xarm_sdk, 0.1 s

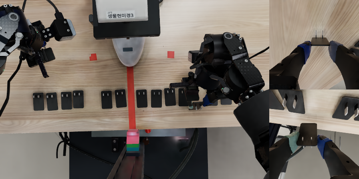R 150 -168 50, -55 7 -84, 5 -99 -12, 29. L 295 224 63, -3 7 -100, -94 -35 1, 29. Camera 154 -29 714, 6 3 -100, -2 -100 -3
right.set_servo_cartesian([149.9, -168.0, 49.6, -171.8, 32.5, 7.3])
right.set_gripper_position(242)
left.set_servo_cartesian([295.2, 224.2, 62.5, 179.6, 4.4, -69.5])
left.set_gripper_position(242)

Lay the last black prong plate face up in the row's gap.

right.set_servo_cartesian([161.3, -180.0, 39.7, -179.4, 40.7, 1.1])
right.set_gripper_position(204)
left.set_servo_cartesian([297.8, 222.6, 80.8, 180.1, 3.7, -69.5])
left.set_gripper_position(207)
